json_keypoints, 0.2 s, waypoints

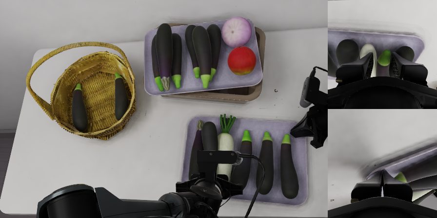R 322 -185 18, -5 61 -79, -90 31 30, 0. L 193 31 44, 43 -5 -90, 4 100 -3, 31. Camera 0 3 863, 42 16 -89, 3 -99 -17
{"right": {"points": [327.5, -259.0, 112.8, 330.6, -188.6, 15.2, 312.5, -182.4, 21.1]}, "left": {"points": [141.4, 36.9, 152.4, 194.0, 56.6, 43.3, 191.7, 5.3, 45.1]}}

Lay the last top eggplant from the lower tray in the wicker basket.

{"right": {"points": [327.4, -259.0, 112.8, 330.4, -188.6, 15.2, 312.3, -182.5, 21.1]}, "left": {"points": [141.4, 37.2, 152.2, 193.9, 56.4, 43.0, 191.6, 5.9, 44.8]}}
